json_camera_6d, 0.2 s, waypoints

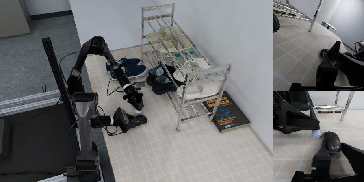R -18 170 1251, 87 8 48, 30 68 -67, 51. L 17 86 1272, 48 79 -37, -70 9 -71, 35. Camera 1037, 0 -69 -72
{"right": {"position": [-0.018, 0.170, 1.251], "rotation": [0.382, -0.727, -0.570, 0.301, 0.681, -0.667], "gripper": 0.051}, "left": {"position": [0.017, 0.086, 1.272], "rotation": [0.530, -0.605, -0.595, -0.696, 0.091, -0.712], "gripper": 0.035}}

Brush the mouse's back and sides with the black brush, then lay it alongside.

{"right": {"position": [-0.018, 0.170, 1.251], "rotation": [0.384, -0.727, -0.570, 0.310, 0.683, -0.662], "gripper": 0.011}, "left": {"position": [0.023, 0.105, 1.271], "rotation": [0.530, -0.600, -0.599, -0.695, 0.098, -0.712], "gripper": 0.000}}
